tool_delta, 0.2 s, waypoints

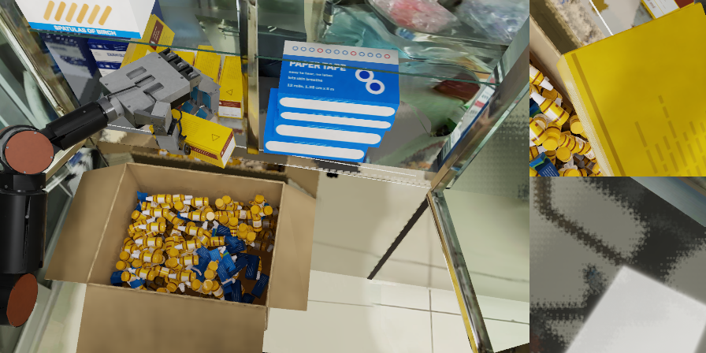R 486 586 163, 11 37 92, -3 93 -37, 140, tips -101 -34 150, -163 -199 128, -134 -218 125, -105 -236 123. L -147 712 485, 0 100 -5, 27 4 96, 44, tips -104 54 141, -106 127 140, -73 131 134, -39 133 121. Camera 866, 0 88 48, 100 0 0

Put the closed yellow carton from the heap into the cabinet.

R500500500500500500501i500500500m500499500r501501501 L500506499500500499497t500500500i499501500r500500500
